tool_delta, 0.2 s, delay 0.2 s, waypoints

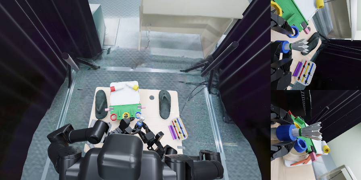R 37 1039 225, -56 15 81, 74 53 42, 43. L 29 980 223, 67 54 51, 66 -10 -75, 68. Camera 1233, 1 90 44, 100 -1 0

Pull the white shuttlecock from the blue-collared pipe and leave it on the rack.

R500500500500500500457 L499501522500499501501
